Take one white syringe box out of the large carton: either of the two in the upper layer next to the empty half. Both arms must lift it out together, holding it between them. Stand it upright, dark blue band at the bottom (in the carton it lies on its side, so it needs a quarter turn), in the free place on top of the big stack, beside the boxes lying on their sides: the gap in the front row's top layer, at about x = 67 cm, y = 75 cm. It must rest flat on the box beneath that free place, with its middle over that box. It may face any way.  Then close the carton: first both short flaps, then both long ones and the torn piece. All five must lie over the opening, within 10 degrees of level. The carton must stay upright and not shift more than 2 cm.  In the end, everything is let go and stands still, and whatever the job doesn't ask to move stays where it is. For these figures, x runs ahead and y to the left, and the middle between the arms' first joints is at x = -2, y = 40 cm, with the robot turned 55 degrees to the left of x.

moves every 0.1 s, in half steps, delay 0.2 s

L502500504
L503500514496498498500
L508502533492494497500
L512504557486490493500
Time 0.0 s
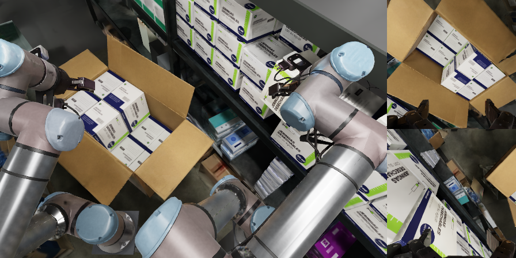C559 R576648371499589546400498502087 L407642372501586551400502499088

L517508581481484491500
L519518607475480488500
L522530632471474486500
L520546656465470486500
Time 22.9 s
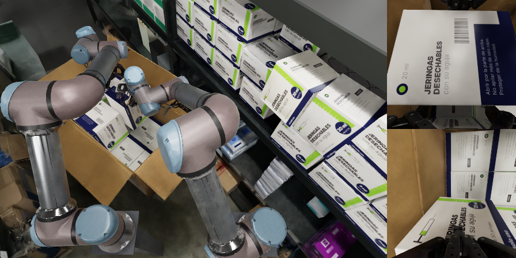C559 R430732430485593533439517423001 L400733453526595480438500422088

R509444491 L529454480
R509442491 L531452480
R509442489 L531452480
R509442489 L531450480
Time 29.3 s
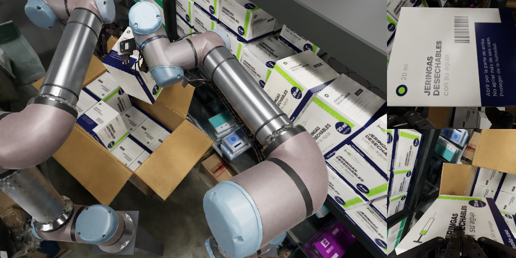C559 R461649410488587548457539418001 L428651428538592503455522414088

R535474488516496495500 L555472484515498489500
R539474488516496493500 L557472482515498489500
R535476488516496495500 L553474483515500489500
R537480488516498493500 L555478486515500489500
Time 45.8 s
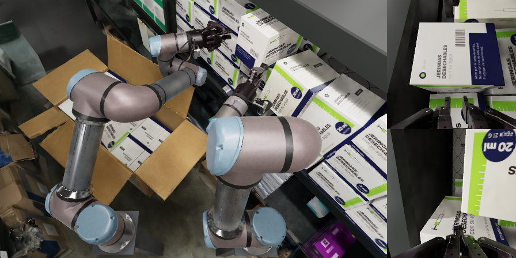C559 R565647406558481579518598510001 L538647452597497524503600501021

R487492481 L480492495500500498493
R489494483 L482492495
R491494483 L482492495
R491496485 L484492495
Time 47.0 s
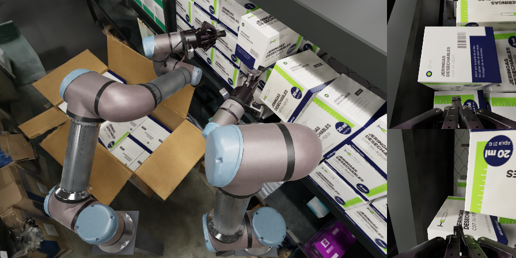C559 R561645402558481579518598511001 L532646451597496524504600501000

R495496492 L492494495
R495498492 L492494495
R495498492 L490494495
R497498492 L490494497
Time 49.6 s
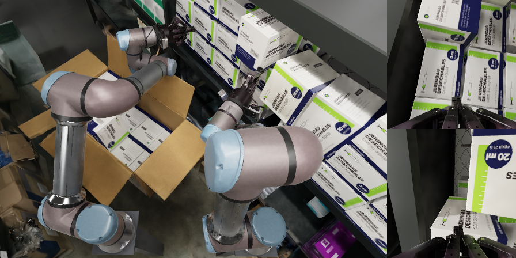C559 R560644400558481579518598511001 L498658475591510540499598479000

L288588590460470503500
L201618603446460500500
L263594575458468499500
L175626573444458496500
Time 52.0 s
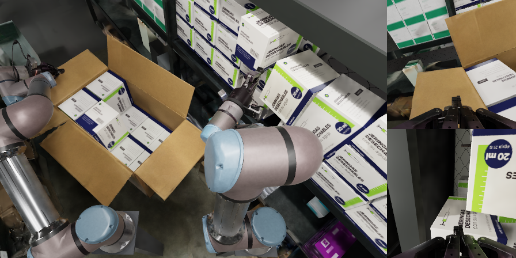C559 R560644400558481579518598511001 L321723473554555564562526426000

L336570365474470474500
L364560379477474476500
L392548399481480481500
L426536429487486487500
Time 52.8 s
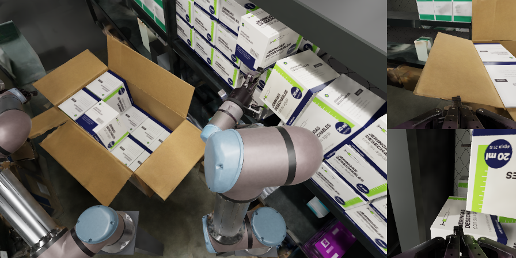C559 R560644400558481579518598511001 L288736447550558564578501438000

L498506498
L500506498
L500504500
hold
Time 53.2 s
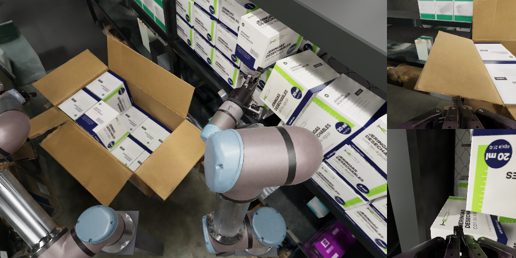C559 R560644400558481579518598511001 L287736446550558564579501438000

hold
hold
hold
hold
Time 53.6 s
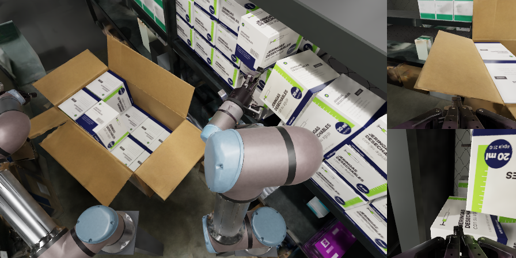C559 R560644400558481579518598511001 L287737446550558564579500438000

R500504504
R499514512494498498500
R496530528484494497500
R493552544472488496500
R490582559460482497500
R485614569448476499500
R483648571438470504500
R482686567427466511500
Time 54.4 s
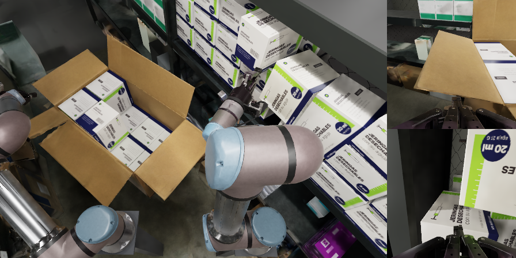C559 R559650404554488583519598502001 L287737446550558564579500438000

R479722553419462519500
R472754528412462530500
R477704511432472526500
R471720484430474536500
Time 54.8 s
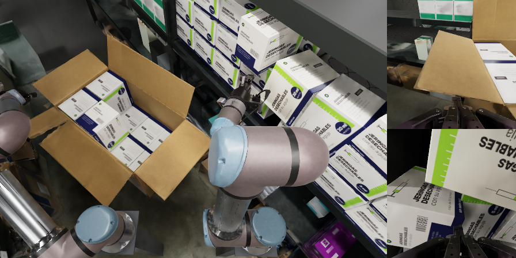C559 R557670413542515590518595476001 L287737446550558564579500438000

R463734455425476545500
R449754425418476559500
R454704431433482550500
R442704404432486558500
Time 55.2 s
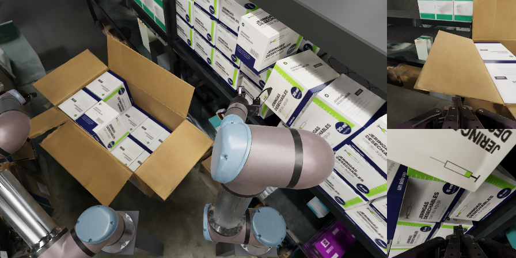C559 R554694413529543586511587453001 L287737446550558564579500438000

R428694381430490566500
R411692354427494577500
R394678335424498585500
R385652328426504589500
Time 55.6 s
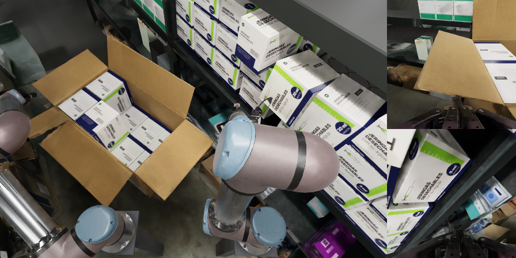C559 R548721404510571570498570429001 L287737446550558564579500438000

R381620332432510590500
R382588344438514584500
R391560365445518577500
R403536387454518567500
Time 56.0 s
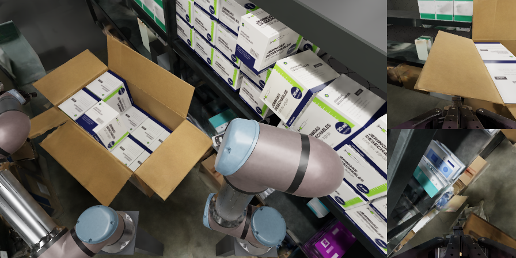C559 R534744382477588541476536410001 L287737446550558564579500438000

R421520413464516554500
R442510438473512540500
R463504459484508525500
R477502476491504515500
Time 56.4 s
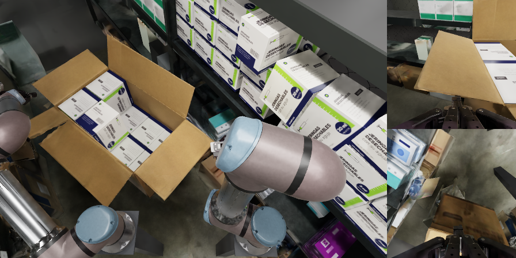C559 R522749368454585526464509407001 L287737446550558564579500438000

R489500487495502508500
R494500494
R496500496
hold
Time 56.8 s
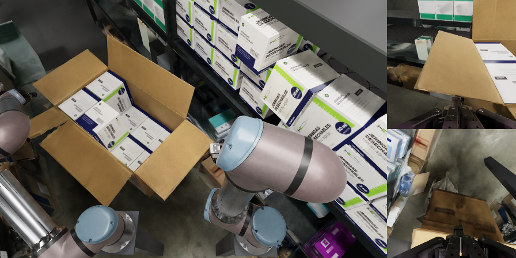C559 R519750364448582523461501408001 L287737446550558564579500438000

hold
hold
hold
hold
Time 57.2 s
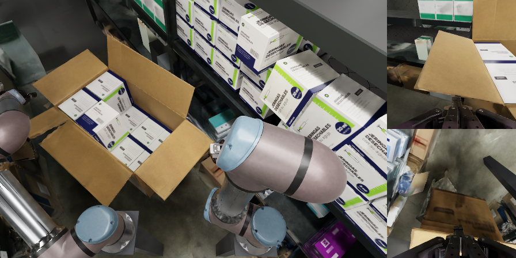C559 R518750364447582523461500408001 L287737446550558564579500438000

hold
R500512502 L500508500
R500524502 L500516500
R500536502 L500524500
R500544500 L500532500
R500542500 L500536498
R500544498 L500536498
R500546498 L500538498
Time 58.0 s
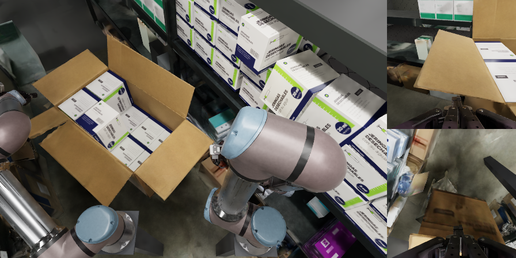C559 R518753364447582523461500408001 L287738446550558564579501438000

R500548500 L500538500
R500550500 L500540500
R500544500 L500536500
R491532507 L500536500
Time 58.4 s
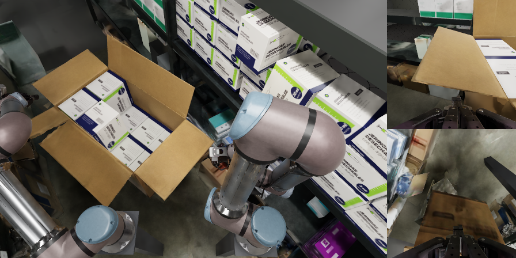C559 R518758364447582523461500408001 L287742446550558564579501438000

R483518515 L500536500
R473508520 L500538500
R468502528 L500540500
R470498524 L500534500
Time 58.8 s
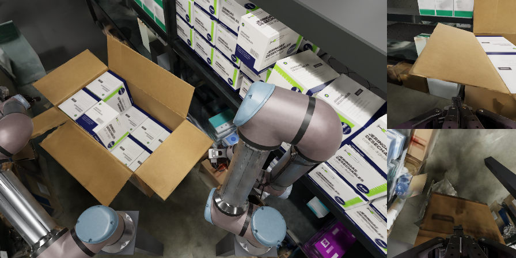C559 R517763365447582523461500408001 L287746446550558564579501438000

R477486519 L505526508
R485476513 L511518515
R491464509 L517510521
R493458508 L522508527
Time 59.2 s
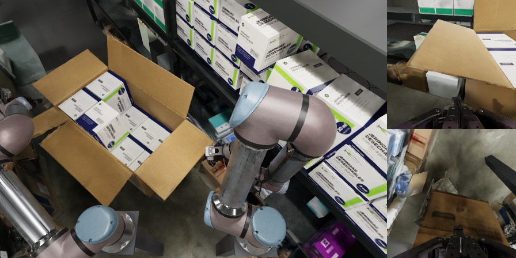C559 R514762367447582523461500408001 L287750446550558564579501438000

R496454506 L522506529
R496452506 L524504532
R496450506 L524504532
R495450508 L524504532
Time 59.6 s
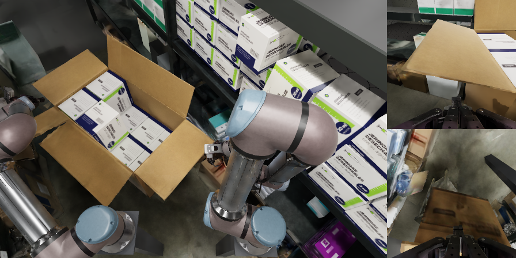C559 R513758368447582522461500408001 L290750449550558564579501438000

R493448508 L526504532
R493450508 L526504532
R493450508 L521496523
R493450508 L515488515
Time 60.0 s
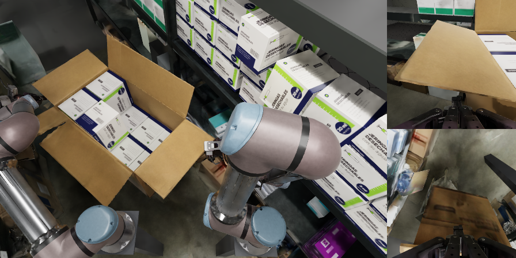C559 R512752368447582522461500408001 L292750453550558564579501438000

R491450507 L509480509
R491450509 L506474502
R491450509 L504466500
R489450509 L504466498
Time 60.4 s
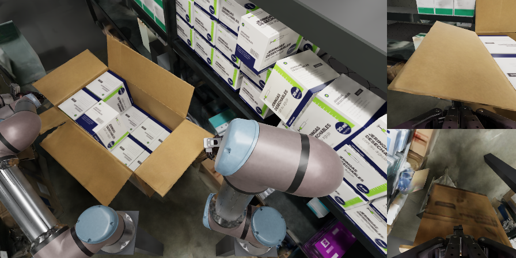C559 R512747369447582522461500408001 L294750455550558564579500438000

R487452511 L506466498
R487452513 L506466498
R485454513 L506464498
R485454515 L506464498
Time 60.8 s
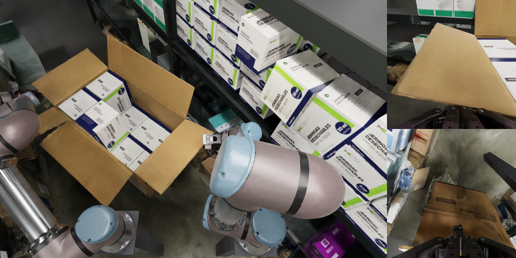C559 R510740370447582523461500408001 L295746455550558564579500438000

R483454515 L508464497
R483456517 L508464495
R481456517 L510464495
R481456517 L510466495
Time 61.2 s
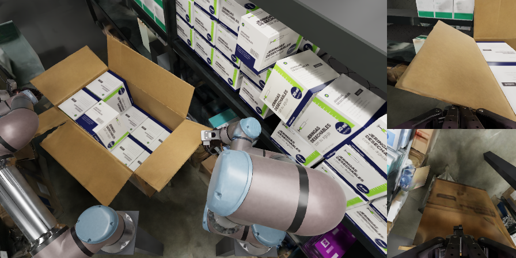C559 R508735372447582523461500408001 L295742454550558564579500438000

R481456517 L510466495
R479458519 L512468493
R479458519 L513468491
R477460521 L515468491
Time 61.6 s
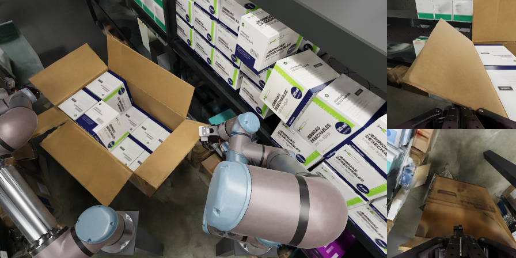C559 R506730373447582523461500408001 L296739453550558564579500438000

R477460521 L517468489
R477460521 L517468491
R474462522 L517470489
R474464524 L519472489
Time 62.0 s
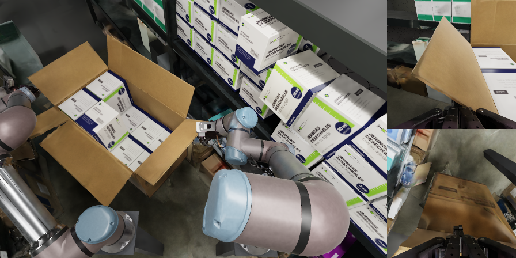C559 R504726375447582522461500408001 L298735452550558564579500438000

R474466528 L519474487
R474466528500502500500 L521474487
R474468528 L521474485
R472470528 L521476485
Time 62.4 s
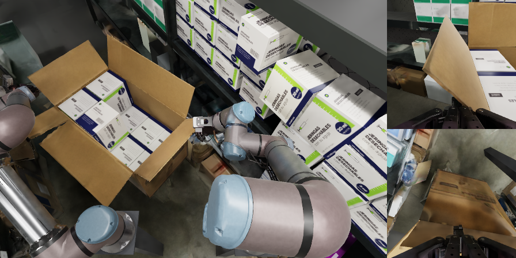C559 R500721378447582523461500408001 L300731451550558564579500438000

R470472530500504500500 L521478485
R470474530 L523478483
R468474530 L523478483
R470474530500504500500 L523480483
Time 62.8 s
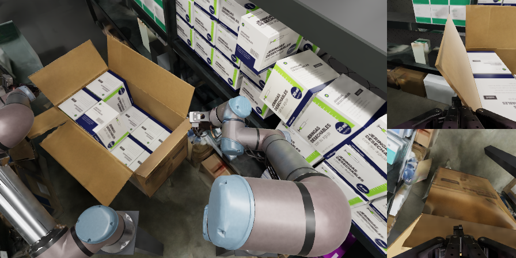C559 R497717381447582523460500408001 L302729449550558564579500438000

R468476532 L523482483
R466478532500506500500 L525482484
R464480532500506500500 L525484482
R464482532500506500500 L525484482
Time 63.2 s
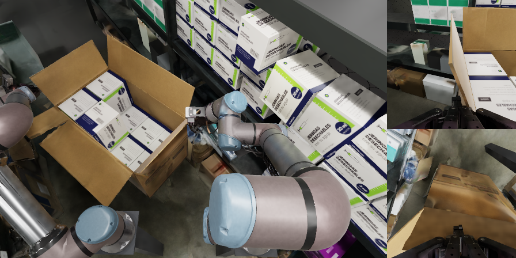C559 R493714385448582524459500409001 L305727447550558564579500438000

R464484532500506500500 L525486482
R464488532500506500500 L525488482
R462492532500506498500 L525490482
R462494532500506498500 L527490482
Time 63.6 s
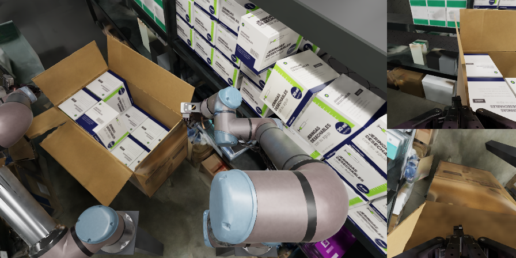C559 R489712388448582525456500410001 L308725444550558564579500438000

R462496534500506498500 L527492480
R462498534 L527492480
R462500534500506500500 L527494480
R462504534500506500500 L527496480
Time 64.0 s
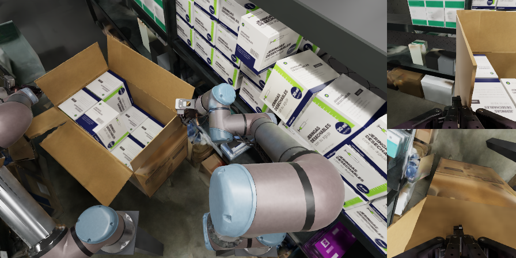C559 R485711392449582526454500411001 L311724442550558564579500438000

R462508532500506500500 L527498480
R462510532502506500500 L527500480
R462510532502506500500 L527500480
R462512532502506500500 L527502480
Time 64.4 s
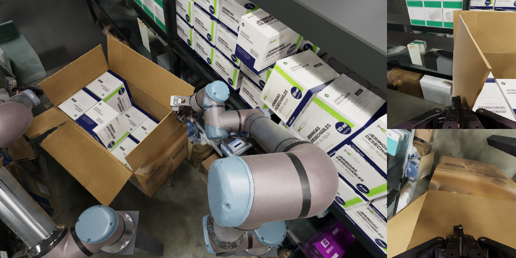C559 R480711396450582527452500412001 L314724439550558564579500438000

R462514532500506500500 L527504482
R462518532500506500500 L527504482
R462520532500506500500 L527506482
R464520530500506500500 L525506482
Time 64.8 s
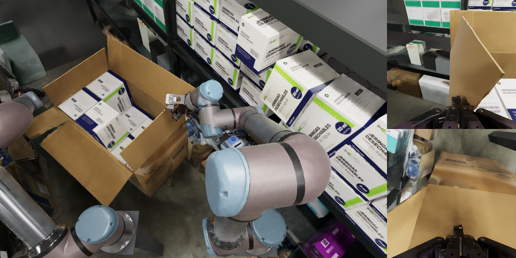C559 R476713399451582529450500413001 L317724437550558564579500438000

R464522530500506500500 L525508482
R466524530500506500500 L525510482
R466524530500506500500 L525512482
R466526530500508500500 L525514482
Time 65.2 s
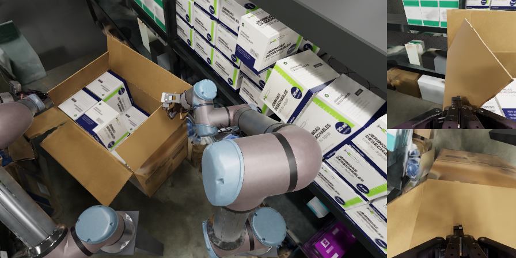C559 R471715402451582530448500415001 L320725435550558564579500438000

R466526528500508500500 L525514484
R468528528500508500500 L525516484498500502500
R468530526500506500500 L525518486
R468530526500506500500 L525518488496500504500
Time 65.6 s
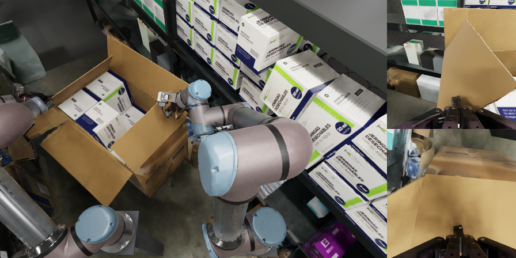C559 R467718406452582531445500416001 L323726432550558564579500438000

R468532526500506500500 L525520488496500504500
R468532526500506500500 L525520488494500504500
R470532526500506500500 L523522489494500506500
R470534524500506500500 L523522491492500505500
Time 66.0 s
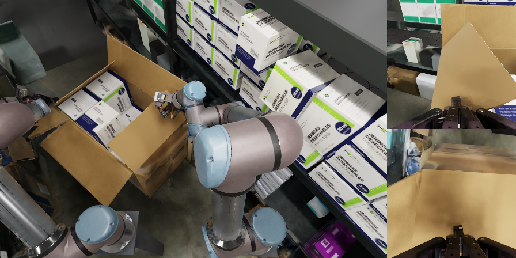C559 R463721409453582532443500418001 L326729431549560563579501438000

R472536524500506500500 L523524491490500507500
R472536524500508500500 L522524493490500507500
R472536524500508500500 L522524493489500509500
R474538522500506500500 L520526493489500509500
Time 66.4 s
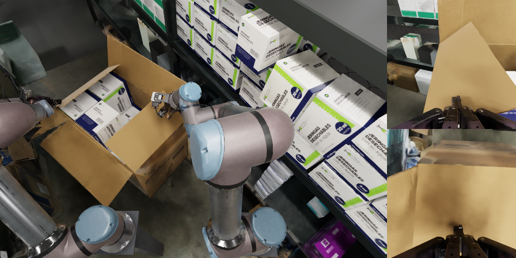C559 R460725411454582533441500419001 L329731429548563561579500438000

R477540521 L518528495487500509500
R479542519 L518528495487500509500
R479544517502504500500 L518530495487500509500
R481544517 L518530495487500509500
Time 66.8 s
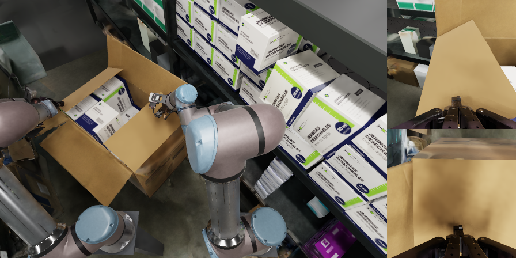C559 R457730414454582534439500421001 L331734429546567558579500438000

R483546515 L516530497487500509500
R483546513 L516530499487500511500
R485548511 L514530501485500511500
R487548511 L514532501485500513500
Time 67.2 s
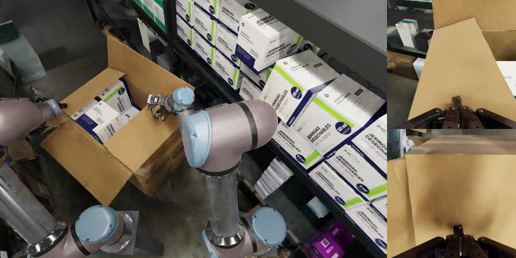C559 R455735416455582535438500421001 L333738428543572555579500438000

R487548511 L514532501485500513500
R491544509 L512530501487500509500
R494540506 L508530501492500505500
R496530504 L506522500
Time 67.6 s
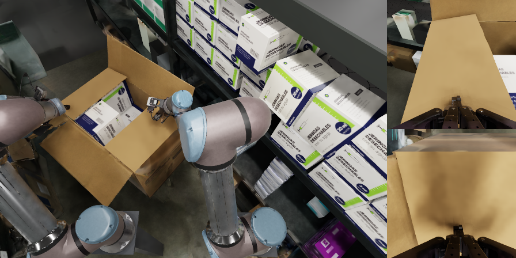C559 R453740417455582536438500422001 L335742428539577550579501438000

R498520502 L504516500
R498502502 L502502500
R498484502 L502486500
R498472502 L500470500
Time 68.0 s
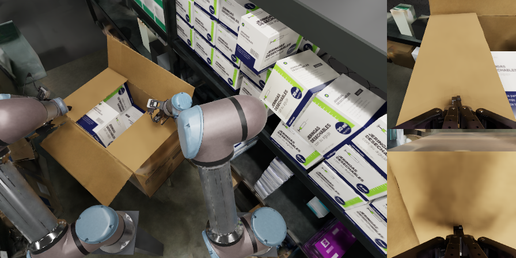C559 R453744417455582536438500422001 L336744428537579548579500438000

R500460502 L500458500
R500462502 L500458500
R500464502 L500456500
R500466502 L500454500
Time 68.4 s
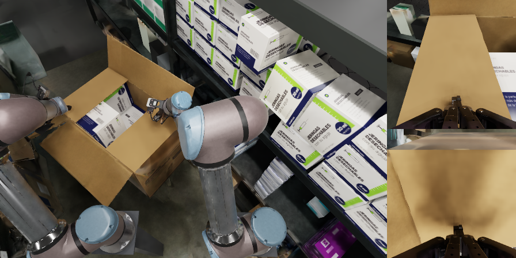C559 R453742417455582536438500422001 L336742428538579548579500438000

R500468502 L498450502
R500466502 L498448502
R500466502 L498446502
R500472502 L498452502
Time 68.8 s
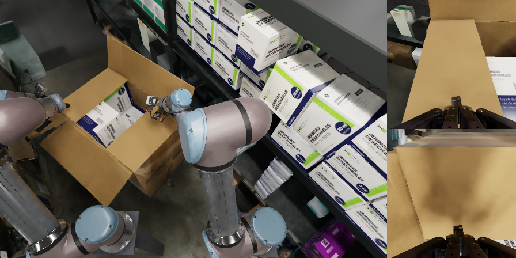C559 R453738417455582536438500422001 L336738428538579548579500438000

R500480502 L498464502
R500486502 L500476502
R500492502 L500484502
R500494502 L500490500
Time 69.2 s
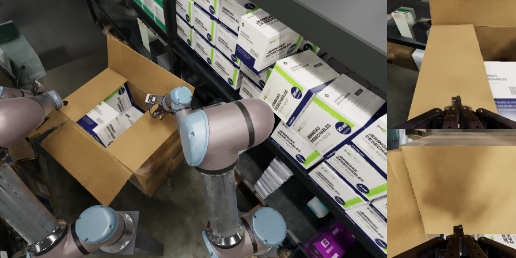C559 R453735417455582536438500422001 L336732428538579548579500438000

R500496502 L500492500
L500494500
L500496500
L500496500
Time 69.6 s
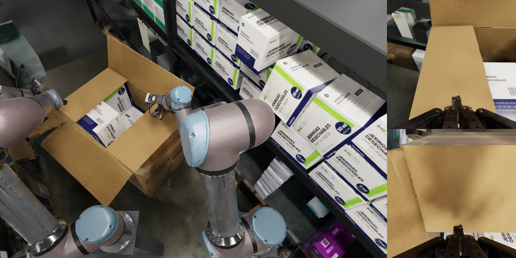C559 R453734417455582536438500422001 L336731428538579548579500438000

L500498500
hold
hold
hold
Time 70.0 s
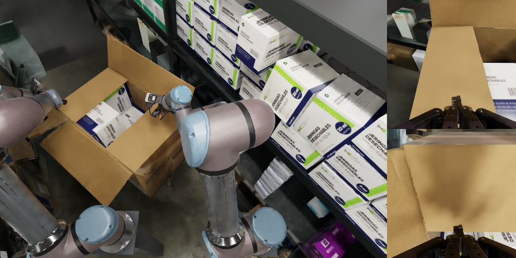C559 R453734418455582536438500422001 L336731428538579548579500438000

L479502479
L433504421
L376506340
L333504257
L358504286
L360500252504500496500
L404500317
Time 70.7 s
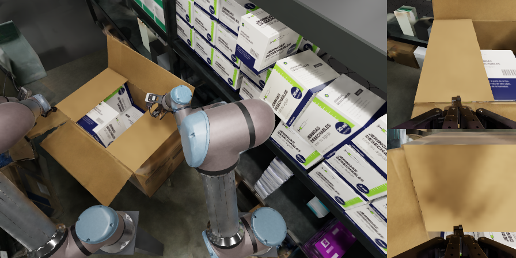C559 R453734418455582536438500422001 L323731413537579548579500438000

L412498306506500496500
L433496335506500496500
L454498377
L471498418
